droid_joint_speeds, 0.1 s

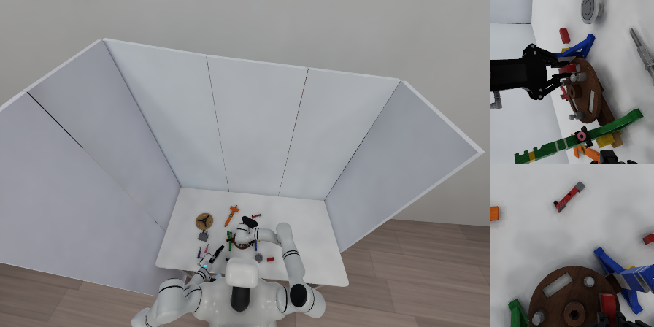R joints 79 109 -146 -68 -117 -79 -71, 323 -28 77, 15 -8 -99, -49 -87 0, 14. L joints 21 -101 143 83 149 -24 -68, 289 132 83, 80 -45 -39, -26 32 -91, 0. Camera -51 -41 1334, 63 2 -77, 2 -100 -2

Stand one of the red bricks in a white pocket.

[-0.04, 0.02, -0.09, -0.02, -0.09, 0.08, -0.15, 1.00, 0.00, 0.00, 0.00, 0.00, 0.00, 0.00, 0.00, 1.00]
